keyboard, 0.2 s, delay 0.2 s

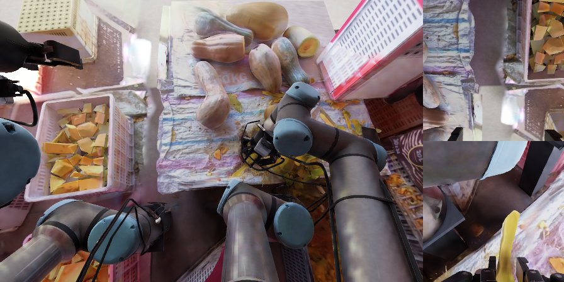R 158 652 148, -26 90 -34, -79 0 61, 26. L -322 329 287, -4 87 49, -100 0 -7, 88. Camera 800, 3 94 33, 100 -3 0

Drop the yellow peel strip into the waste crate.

R> d49 w18 i1 e7 l2 x26
